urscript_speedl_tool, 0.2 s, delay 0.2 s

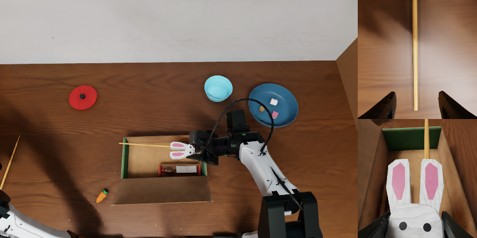R 47 768 226, -84 55 5, 6 0 100, 43. L -634 814 178, 1 100 2, 100 0 -6, 39. Camera 896, 1 91 41, 100 -1 0

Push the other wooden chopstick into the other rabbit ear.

speedl(in_tool([0.000, 0.000, 0.000, 0.00, 0.00, 0.00]), a=5) # right
rq_move(255) # right
speedl(in_tool([-0.009, 0.011, 0.062, -0.03, -0.04, 0.00]), a=5) # left
rq_move(145) # left
